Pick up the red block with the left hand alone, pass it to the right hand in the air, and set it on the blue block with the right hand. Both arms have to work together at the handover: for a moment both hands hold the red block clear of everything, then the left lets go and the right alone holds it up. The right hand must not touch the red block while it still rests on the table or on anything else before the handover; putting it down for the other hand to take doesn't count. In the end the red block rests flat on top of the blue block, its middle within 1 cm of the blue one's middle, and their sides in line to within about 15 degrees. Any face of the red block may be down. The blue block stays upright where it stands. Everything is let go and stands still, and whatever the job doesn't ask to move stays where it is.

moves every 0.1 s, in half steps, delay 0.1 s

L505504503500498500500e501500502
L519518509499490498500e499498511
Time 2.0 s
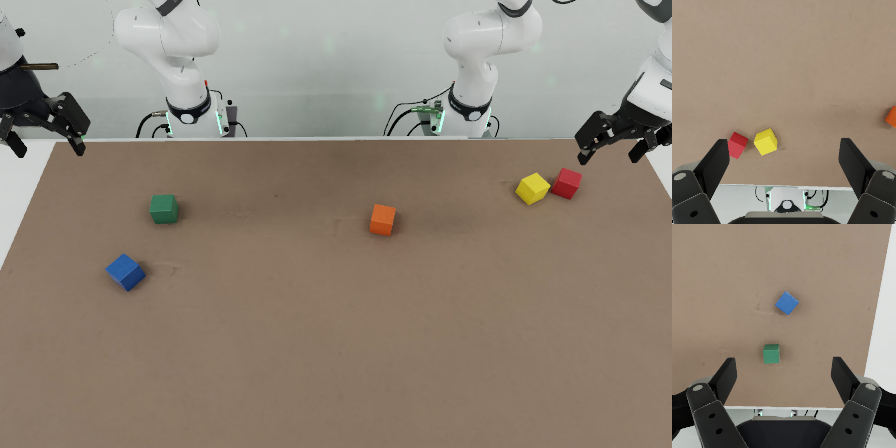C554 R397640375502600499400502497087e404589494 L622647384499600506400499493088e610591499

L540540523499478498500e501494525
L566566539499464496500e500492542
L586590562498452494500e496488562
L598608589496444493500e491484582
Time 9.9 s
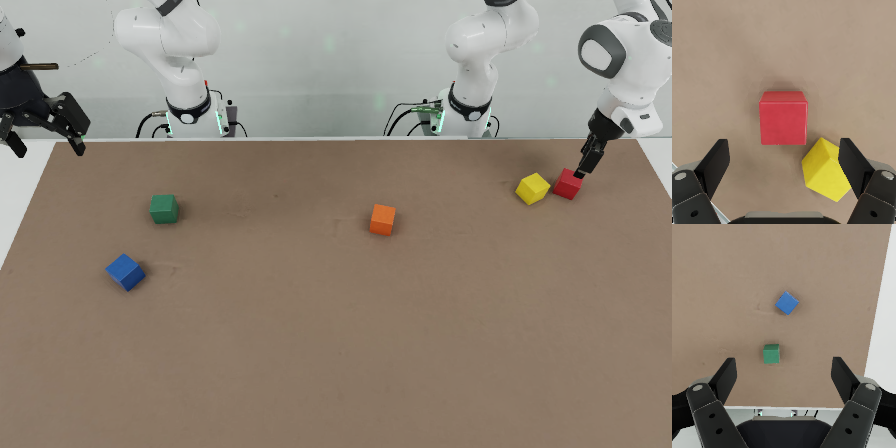C554 R397640375502600499400502497087e404589494 L656707437499600500452500412088e603590531

L506506505
hold
hold
hold
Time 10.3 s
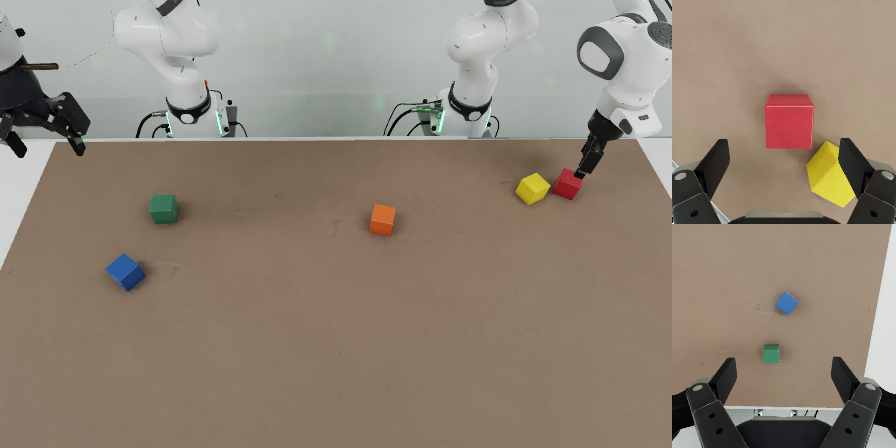C554 R397640375502600499400502497087e404589494 L656707438501600501452501412088e603590531

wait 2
L500524500
L500548500
L498550501
L499556502
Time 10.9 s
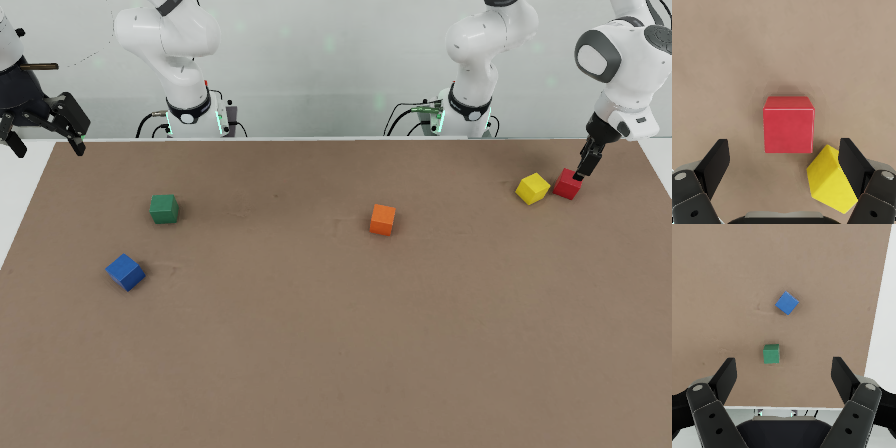C554 R397640375502600499400502497087e404589494 L656710437501600500452500412088e604589530

L500552500
L500546500
L500540500
L500526500
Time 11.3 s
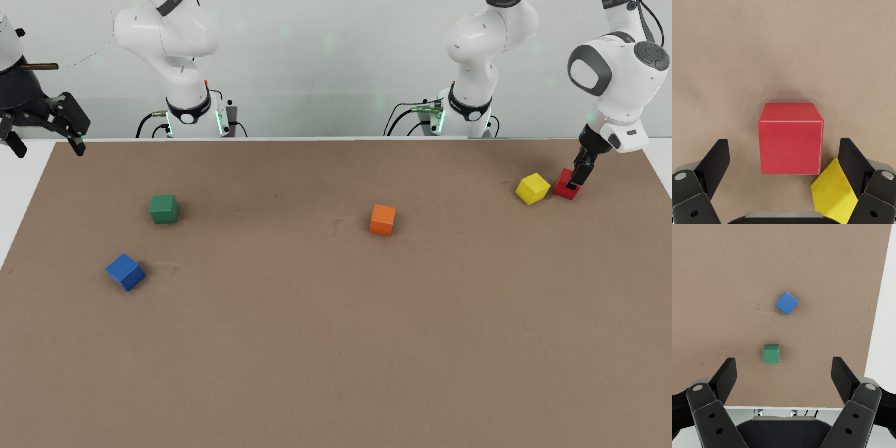C554 R397640375502600499400502497087e404589494 L656719438501600501452501412088e606589524

L499520498
L499516498
L499518498
L500520500
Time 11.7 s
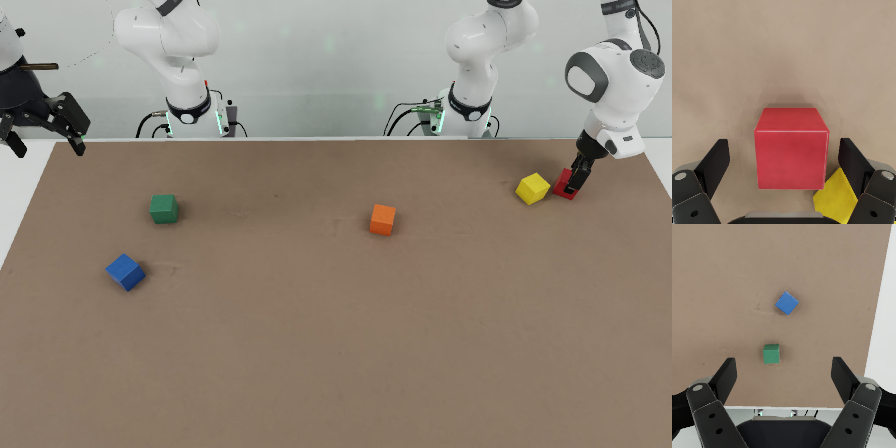C554 R397640375502600499400502497087e404589494 L656722438501600501452501412088e608589521

L500520500
L500520500
L500514500
L500508500
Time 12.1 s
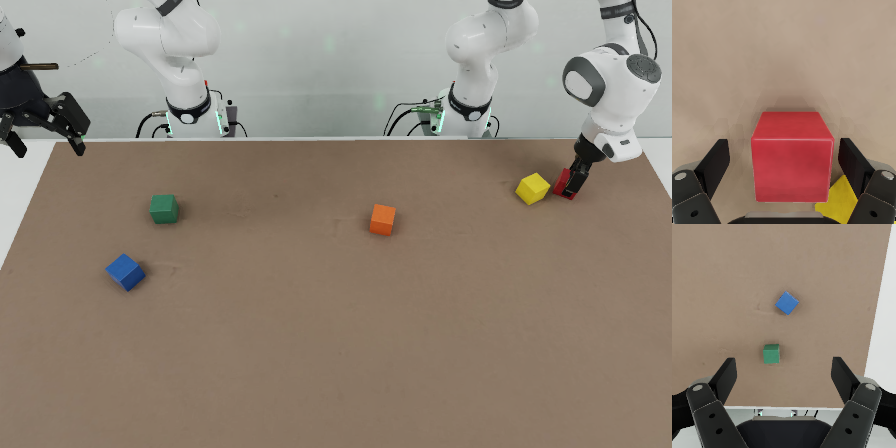C554 R397640375502600499400502497087e404589494 L656725438501600501452501412088e609588519

hold
hold
L499500498498500501460
L499500498498500501460
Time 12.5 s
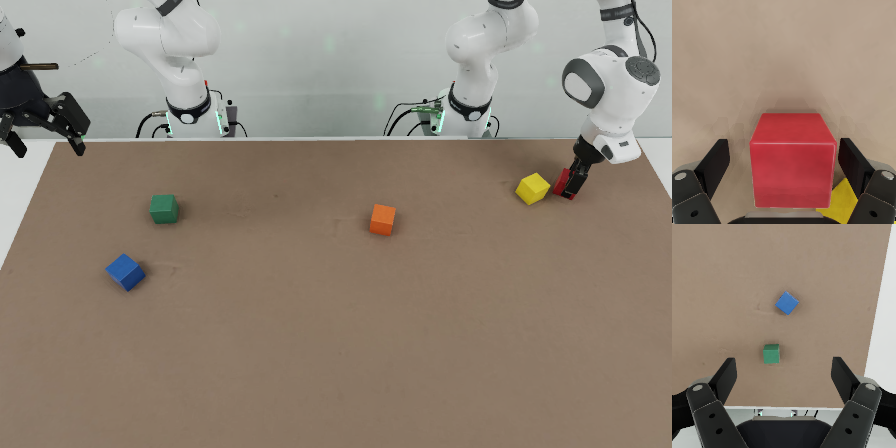C554 R397640375502600499400502497087e404589494 L656725437501600501452501412086e609588519

L498500501498500501460
L498500501501500502460
L496500501501500502460
L496500501501500502460
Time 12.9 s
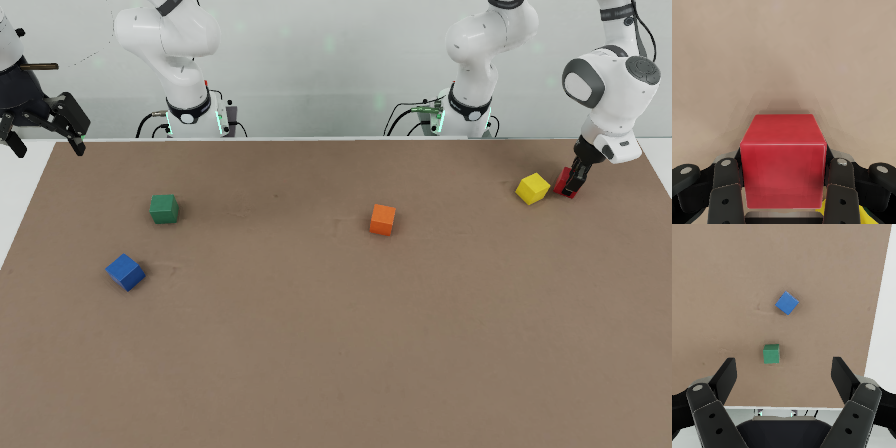C554 R397640375502600499400502497087e404589494 L657725437501600500452501412051e609588519

L496500501501500502460
L496500501501500502460
L496500501
L496500501
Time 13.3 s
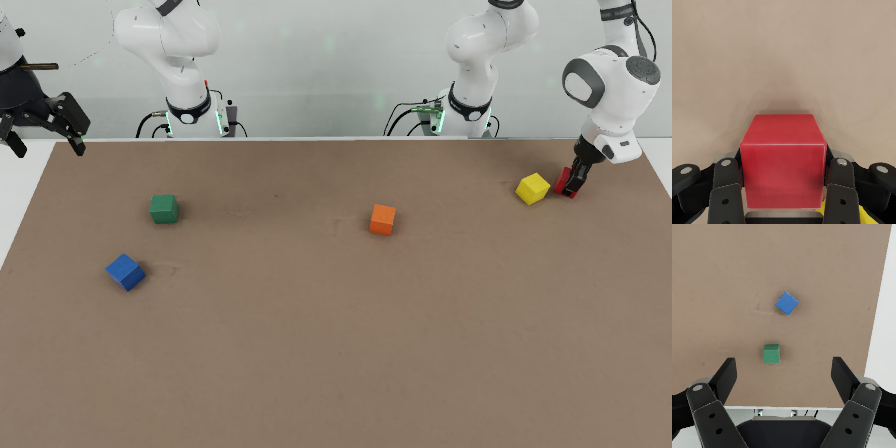C554 R397640375502600499400502497087e404589494 L657725437501600500452501412051e609588519

L496500501
L496500501
L496500501
L496500501
L496500501
L496500501
L496500501
L496488501
L496476501
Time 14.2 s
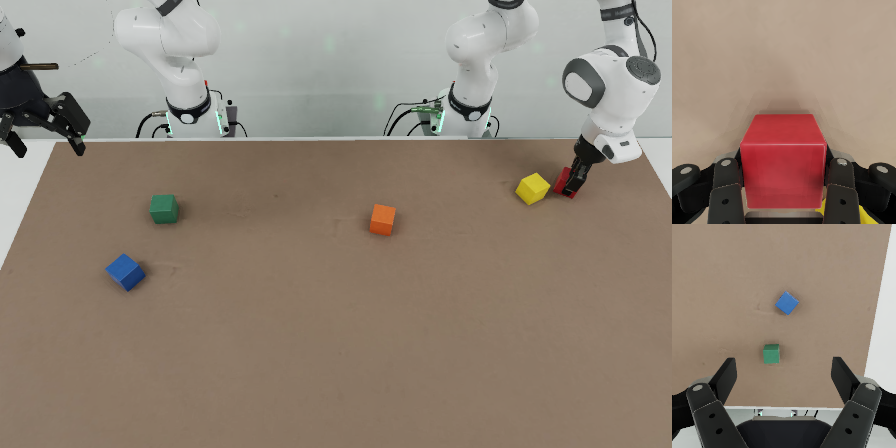C554 R397640375502600499400502497087e404589494 L657725438501600501452501412051e609588519

L496454499
L496430495
L495404489494500500490
L492386486490500503490
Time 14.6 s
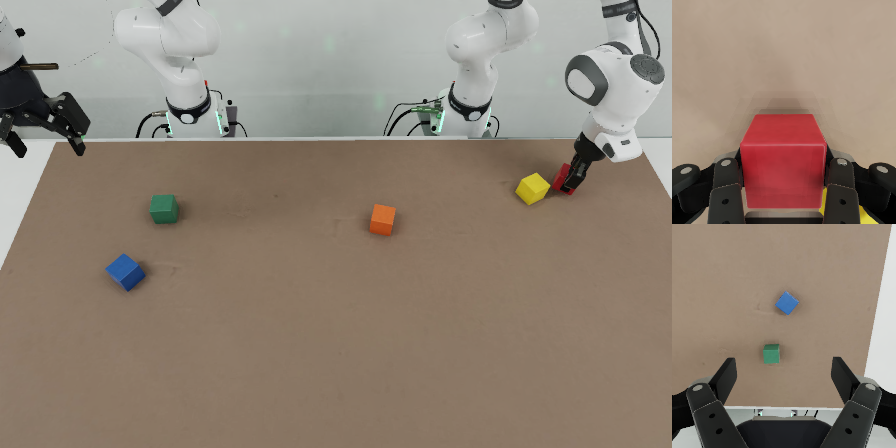C554 R397640375502600499400502497087e404589494 L655722439499600504452503412051e608589521

L492398486490500503490
L483400486490502509490
L474404485489502514490
L470402482489502518490
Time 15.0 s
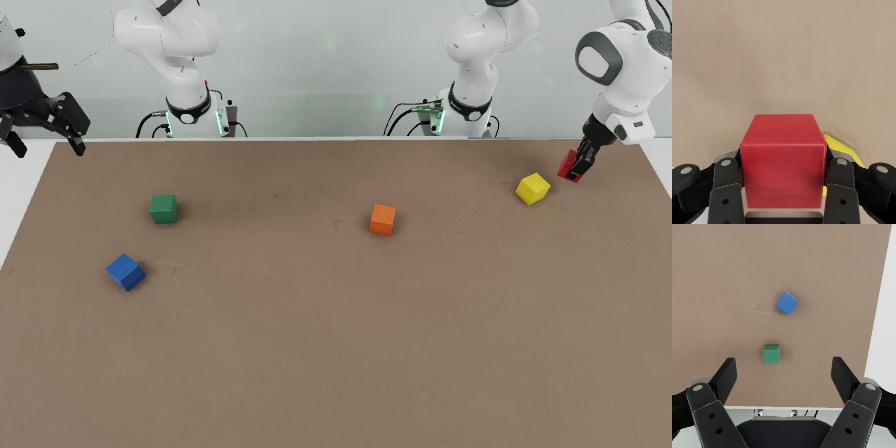C554 R397640375502600499400502497087e404589494 L652709438494600502451499413051e604589530

L460402479488502522490
L451406477489502524490
L454418478488500522490
R516506504 L444428475489500524490
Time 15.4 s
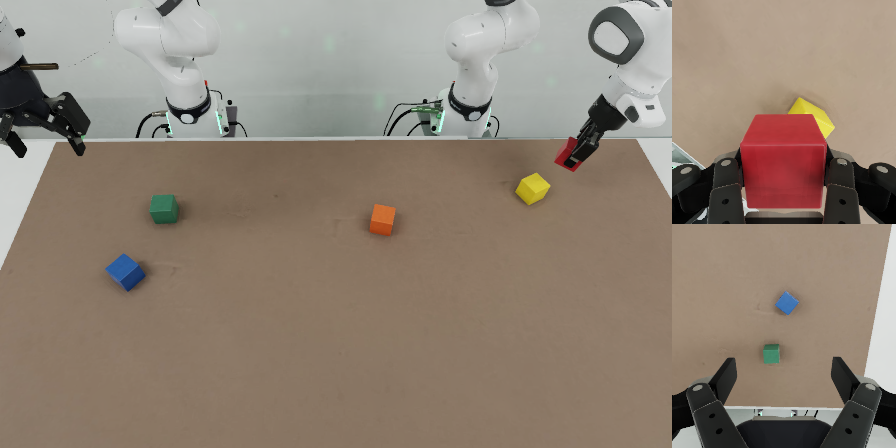C554 R397640375502600499400502497087e404589494 L644697436481598499451490413051e604590535

R531512507499500498500 L438436475489500526490
R534512509 L454450478491500519490
R555518515496498493500 L449456478491500519490
R572522518494496487500 L440458474490500522490
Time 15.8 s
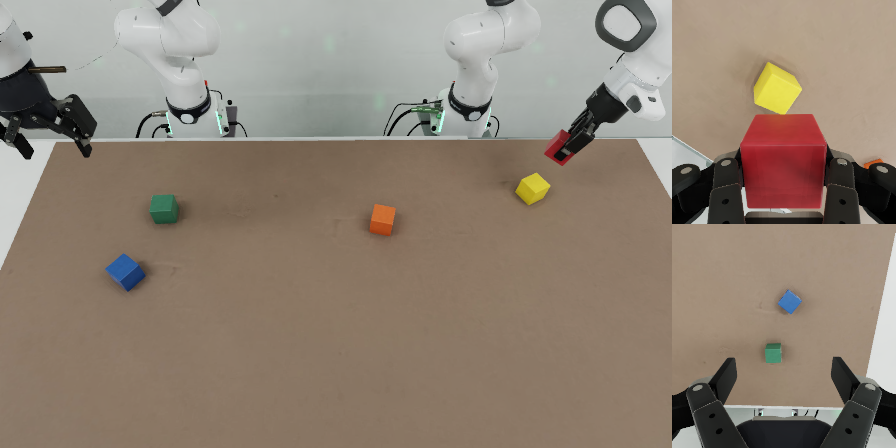C554 R400641375502600500400502496087e404589494 L634690433467594497452480414051e605591538

R589526525491492478500 L429462471489500526490
R595526532489490470500 L424464471489500526490
R596526536485486465500 L425470473489498526490
R593528539484484461500 L425474473489498526490
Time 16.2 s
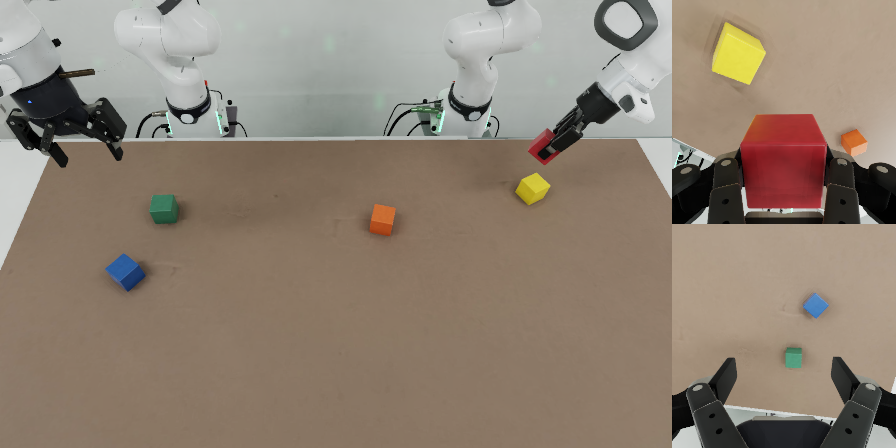C554 R413645377513599497401513492087e405589498 L621686430453588495455471416051e607591538

R591528539482482460500 L423478473490498528490
R589528540481482458500 L423484473490498528490
R589528540481482458500 L423488473492498528490
R589528538483482457500 L425492473492498528490
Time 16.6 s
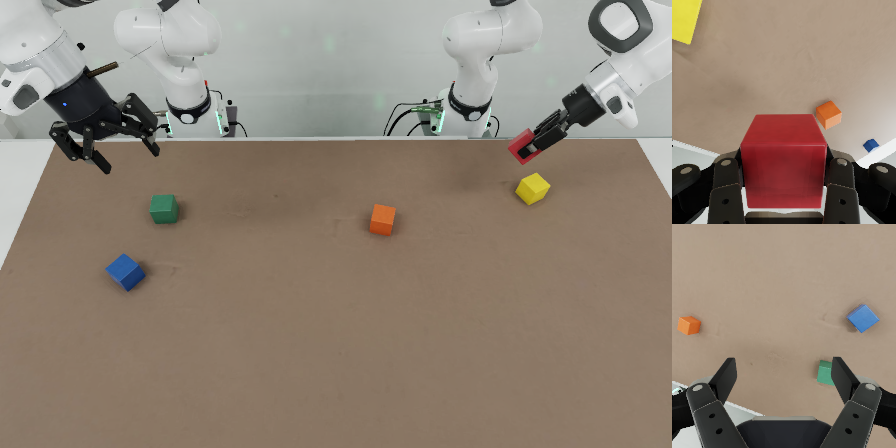C554 R427649380534594493407532481087e405588505 L607683426439578492460460418051e609591538

R591528537483482457500 L425494473492498528490
R590528535481482458500 L426496470494498527490
R590526534481482458500 L426498468494498527490
R590526534482484460500 L427500466494498527490
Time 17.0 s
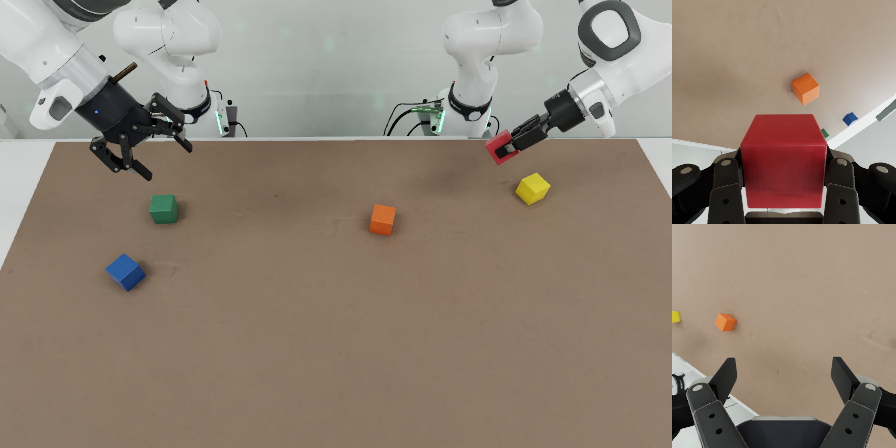C554 R441654384554584491419550470087e404587510 L593680423426567490466450420051e611591537

R590524534482484460500 L427500466494498527490
R590522534482484460500 L429502465494498527490
R587522532483484457500 L429502465494498527490
R587522532483484457500 L427504466494498527490
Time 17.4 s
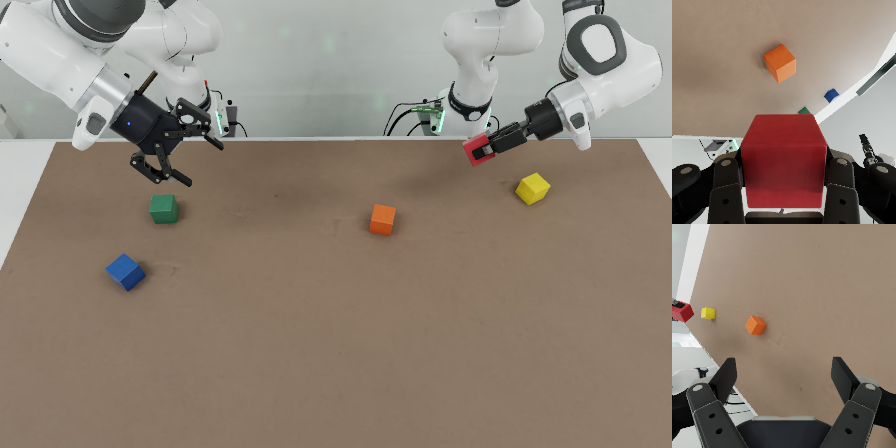C554 R455659388571569492434563459087e404587511 L579678420416553489474443422051e613590533

R586522528483484457500 L427504466494498527490
R587526524483484459500 L427504466495498526490
R587528520483484459500 L427504466495500526490
R589530519483484459500 L425504466495500526490
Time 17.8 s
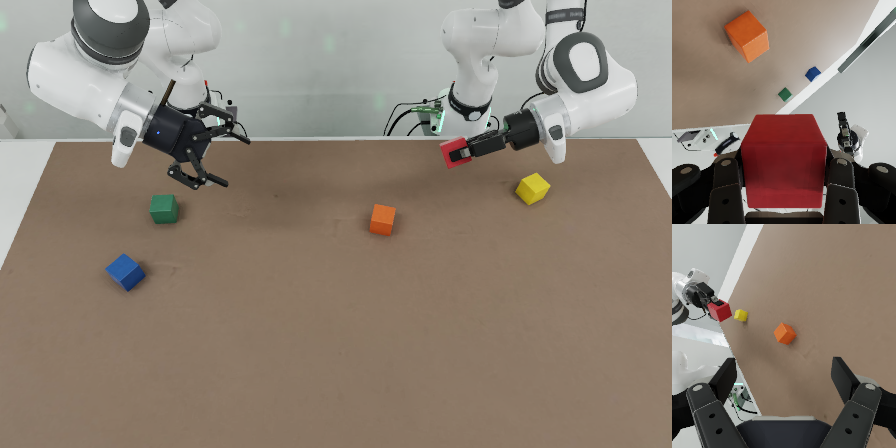C554 R470663393587549494455572447087e404588509 L564676416407536488485436425051e614589525

R589530519485482458500 L424504464495500526490
R589528519485482458500 L423504461495500526490
R589524517485482457500 L423502459495500526490
R590522515485482457500 L422504455495500526490
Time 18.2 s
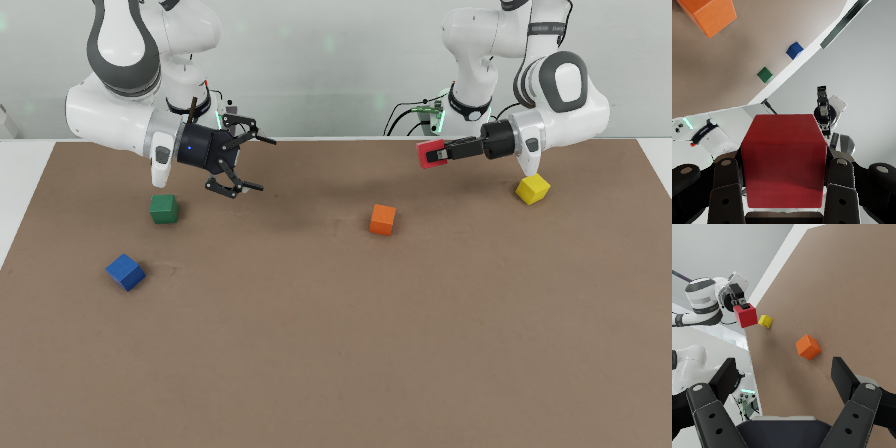C554 R483667397595530500476575438087e406588501 L550674414402518489496432427051e613589516

R592522514487482458500 L418506456496500522490
R591522512488482460500 L418508456496500520490
R568514503489488472500 L443512463497500511490
R563508495491492478500 L448512466498500507490
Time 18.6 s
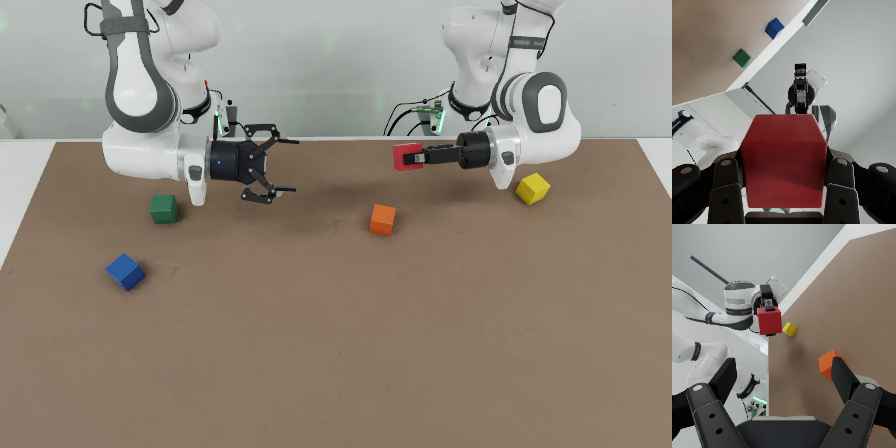C554 R495671401599512508496574433087e409590491 L538673410401505489504430429051e610589507

R561502494492494481500 L454508466499498504490
R560496497492494481500 L455506468
R549496498493496485500 L463506474501498502490
R545498497497498489500 L468510476
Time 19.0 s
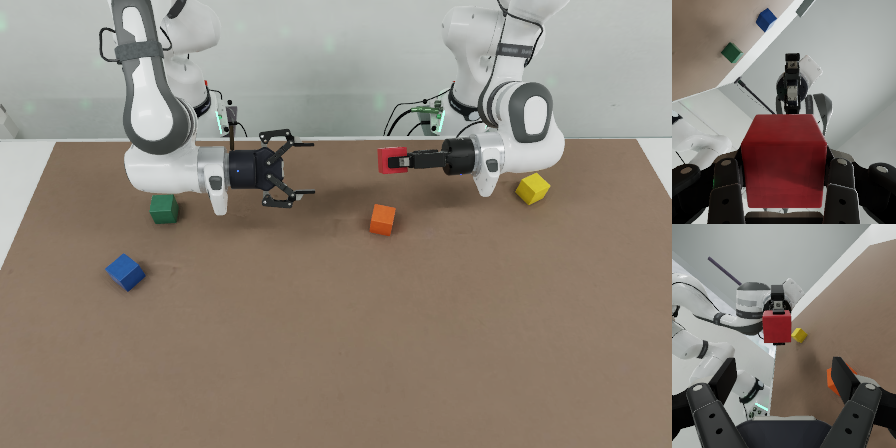C554 R502672402599505510503572431087e412592485 L532673408401501490507429429051e608590503

R538498495497498490500 L474512476
R536496495498500492500 L476514476
R534496494498500492500 L478514475
R531496493496500495500 L480516475
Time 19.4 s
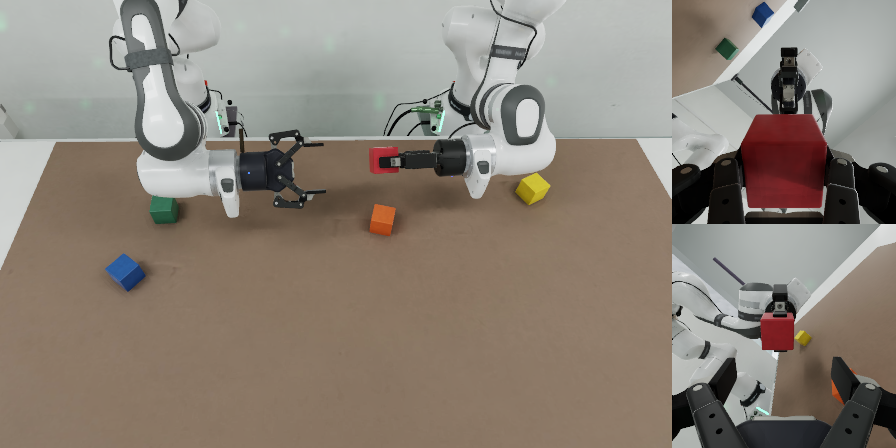C554 R506672403599503511506572431087e413593483 L528672407400499490508430429051e607590501

R529498493 L480516475
R531500493 L480518475501496496490
R527500492 L483518478501496496490
R522502489 L489520478501496496490
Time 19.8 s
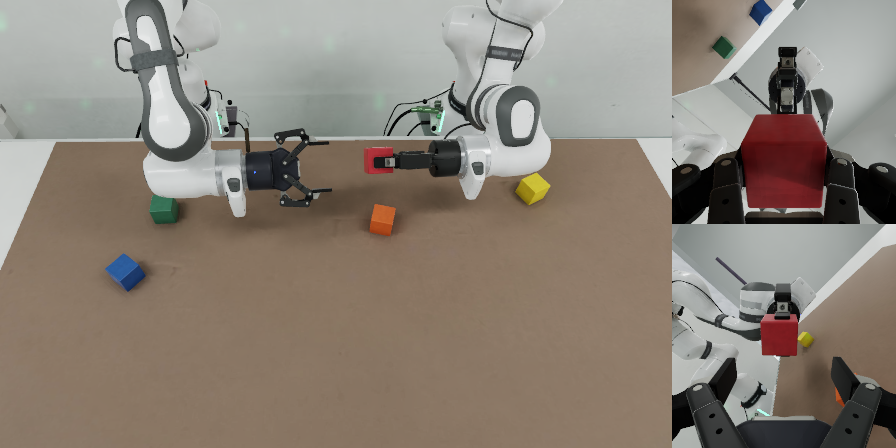C554 R509672403599502512507572431087e414593483 L525671406400498490508429430051e606591500

R517502488 L494520479500496494490
R515502487 L498518480500496494490
R515502487 L498516480502496493490
R513502488 L499516482502496493490
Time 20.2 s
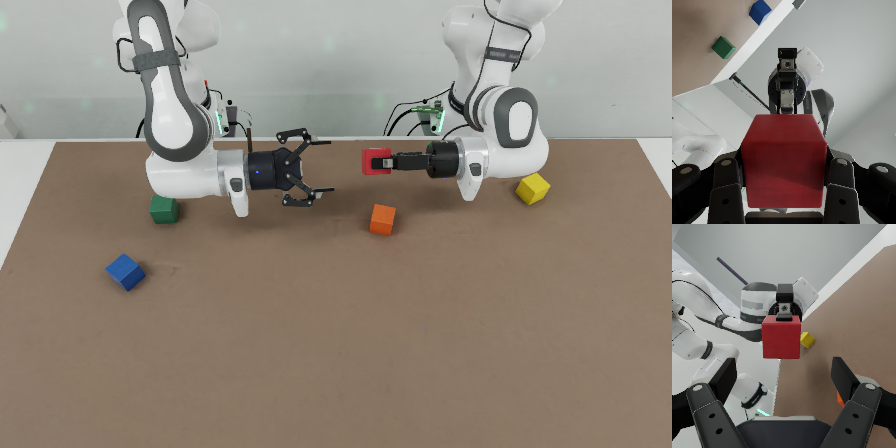C554 R510672404599501512508571430087e414593482 L524672406400498490508429430051e606591499

R512504490 L497514484503496495490
R508504493 L498510488
R505502494 L502506493
L503502497
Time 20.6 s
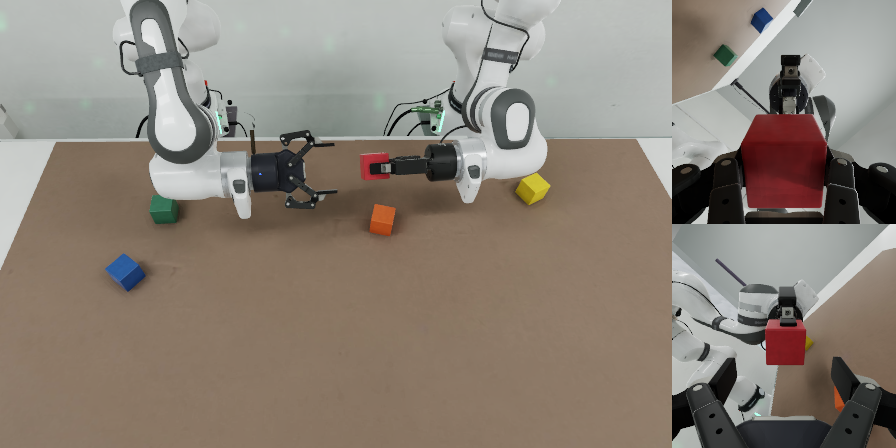C554 R512672402599501511507571430087e415594481 L523673404401501489507429430051e605591498

L506498498
L504498499
L504496501
L502496501
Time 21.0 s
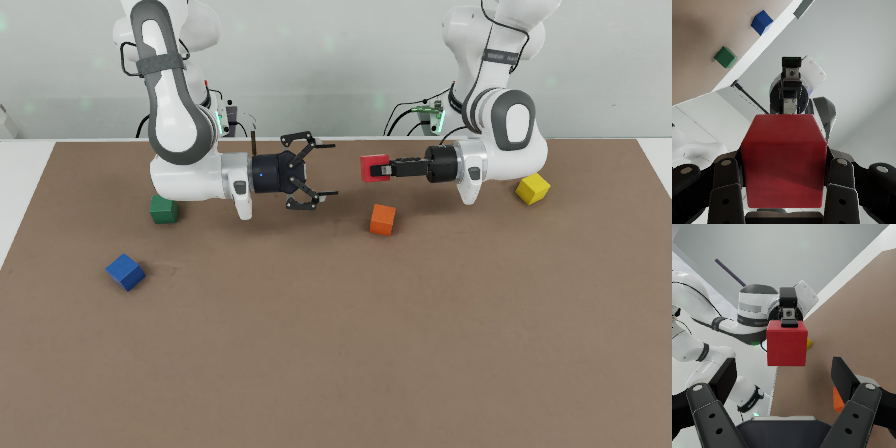C554 R512672402599501511507571430087e415594481 L524674404401501488508429430051e605591498

L501496502
L499496502
L499496504
L501498504
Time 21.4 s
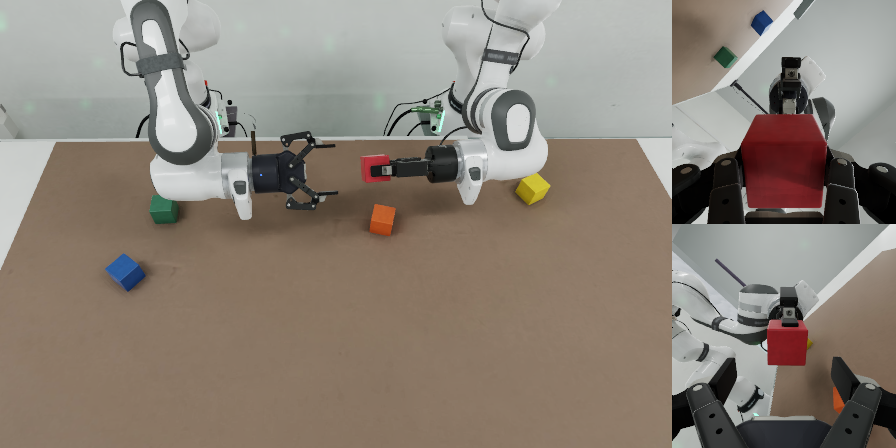C554 R512672402599501511507571430087e415594481 L524674403401501488508430429051e605591498

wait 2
R525502505
R553504509
R579506514
R596508515
R591512512
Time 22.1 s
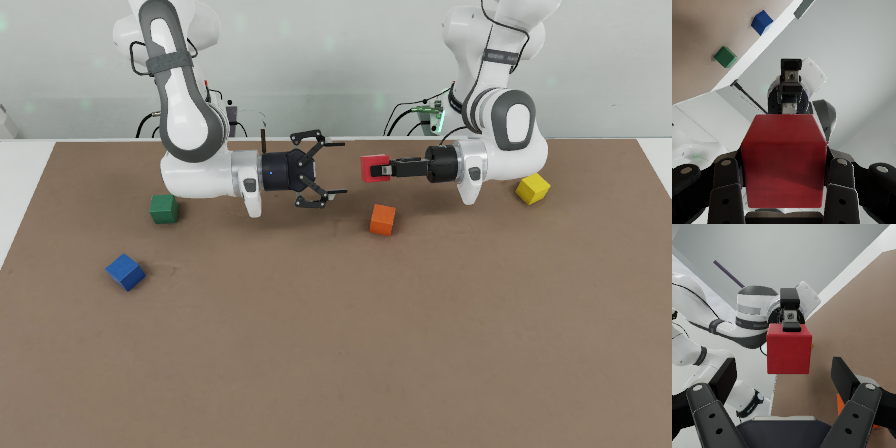C554 R520672404599501510507571430087e417594481 L524674403401501488508430429051e605591498

R581514505
R551512497
R529510491
R512508490 L501498504
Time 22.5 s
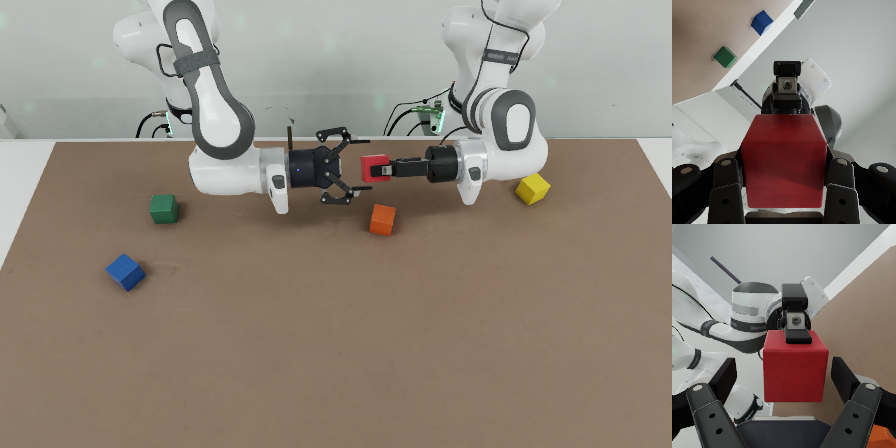C554 R530673405599501511507571430087e420595480 L524674403401501488508430429051e605591498

R505506490
R504504493 L501498504
R504504493
R505504494499500498460
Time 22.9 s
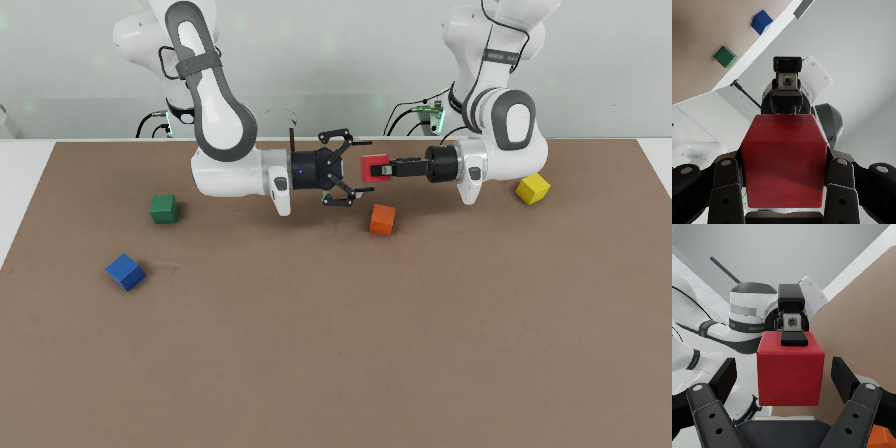C554 R530673405599501511507571430087e421596479 L524674404401501488508430429051e605591498

R503504497499500498460
R502502499499498498460
R501500502501498498460
R501498502501498498460
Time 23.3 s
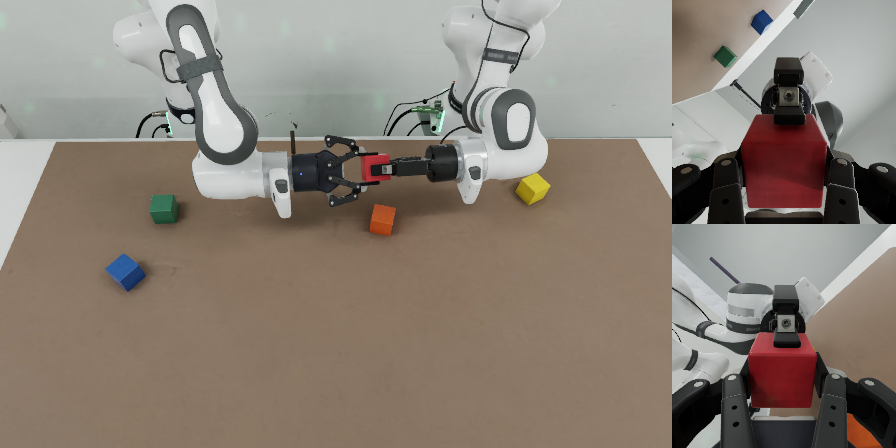C554 R530674404599501511507571430052e421596478 L524674404401501488508430429051e605591498

R501498502502500499460
R499498502500500500460
R499498502500500500460
hold
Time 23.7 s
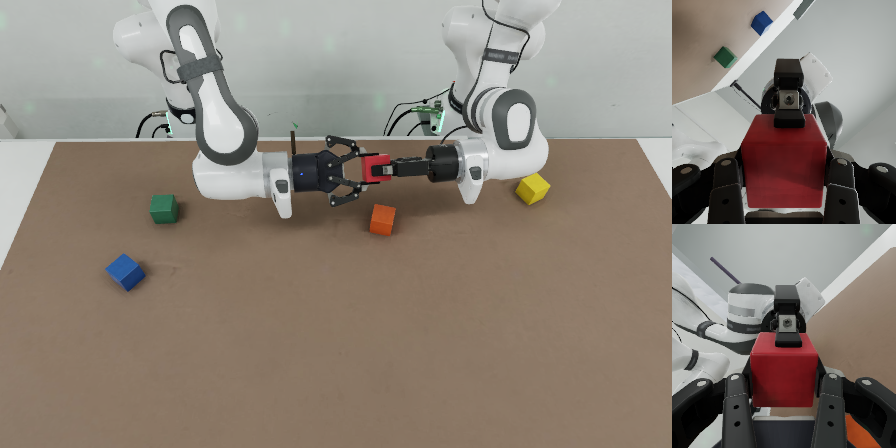C554 R530674404599501511507571430050e421596478 L524674404401501488508430429051e605591498

hold
L498498501498502501537
L499498502498502501537
R481498499 L516498504498502501537
R461498497 L537502504499500498529
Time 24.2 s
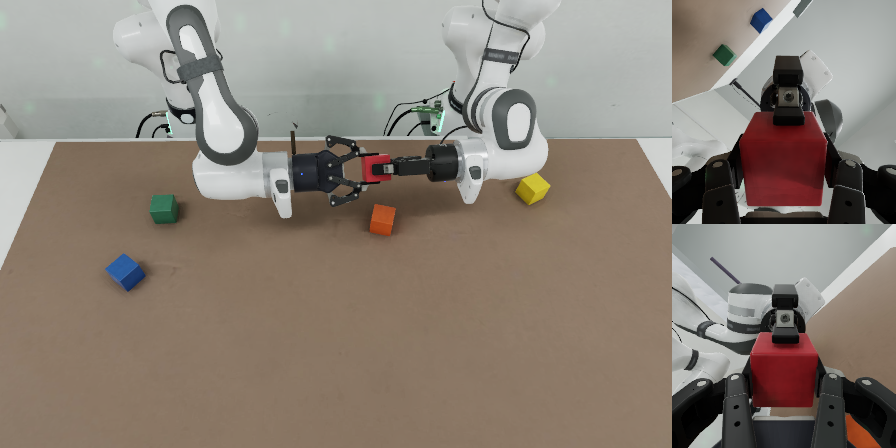C554 R530674404599501511507571430050e421596478 L524673404401500489508430429065e606591498

R433498493 L564508504499500496517
R408500492501498502490 L586510507501500496505
R415500501 L575510507
R409498503499496511490 L569510506
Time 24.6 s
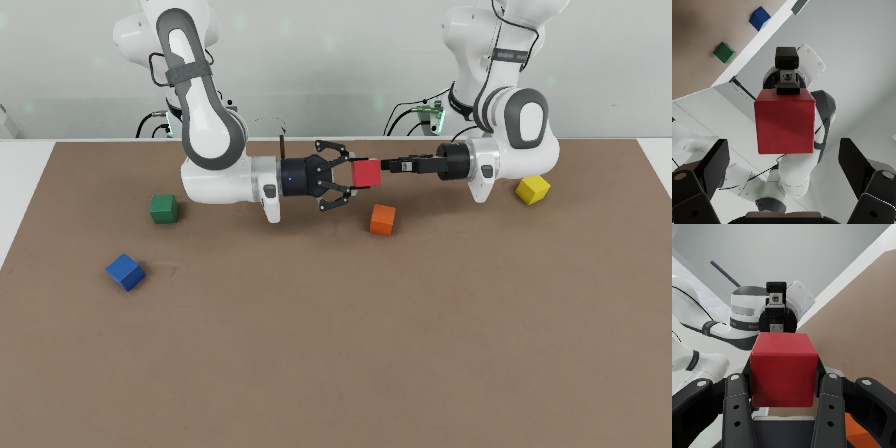C554 R522675400600500510507571430050e419596478 L533672405401499489509429430088e607591500

R406496507497496518490 L559512509
R402494509496496522490 L557512510
R395492507499496530490 L554512507
R392496503498496536490 L552512505
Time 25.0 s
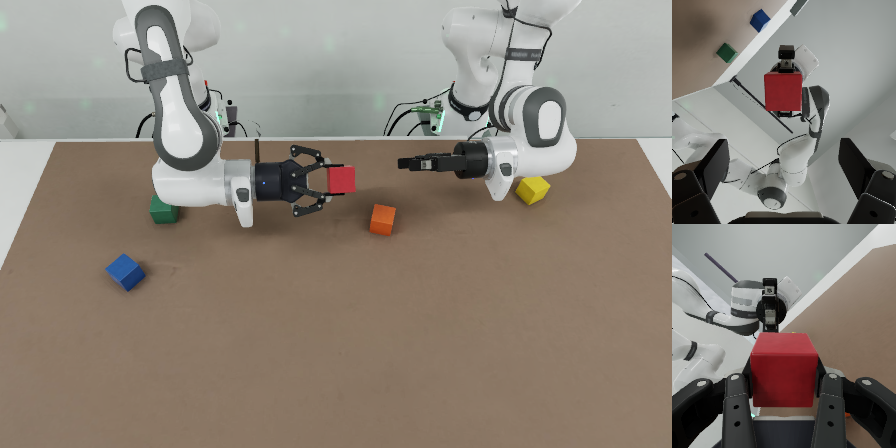C554 R511676398599507511503570428050e416595479 L540672406401499489509429430088e609590501

R396500500499498538490 L545512505
R399504497498500540490 L532512503
R400508495496500543490 L521512502
R402510494496500543490 L513512502
